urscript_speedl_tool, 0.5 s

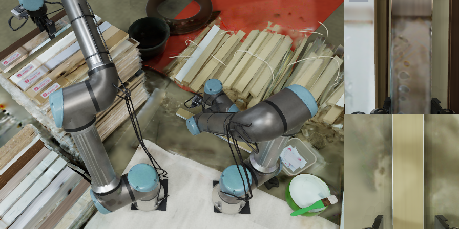R 150 1391 832, 0 100 0, 54 0 84, 69. L -531 933 1002, -2 100 1, -77 -2 63, 51. Camera 1418, -2 84 54, 100 2 0

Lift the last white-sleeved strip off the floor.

speedl(in_tool([0.000, 0.000, 0.007, 0.00, 0.00, -0.01]), a=5) # right
rq_move(171) # right
speedl(in_tool([0.000, -0.037, 0.010, 0.01, 0.00, 0.00]), a=5) # left
rq_move(221) # left
